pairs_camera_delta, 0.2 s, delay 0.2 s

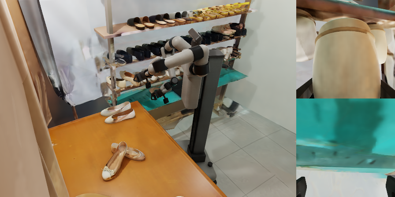R 62 -14 1950, -44 42 79, -69 41 -60, 79. L -94 -162 1798, -62 22 76, -65 41 -64, 53. Camera 1191, 0 -83 -56

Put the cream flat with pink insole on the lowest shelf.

R: position x=+0 y=+0 z=+0 rotation rx=+0.0 ry=+0.1 rz=+0.1 grip=+1 | L: position x=-35 y=-3 z=+40 rotation rx=-1.8 ry=+2.0 rz=-1.7 grip=-41
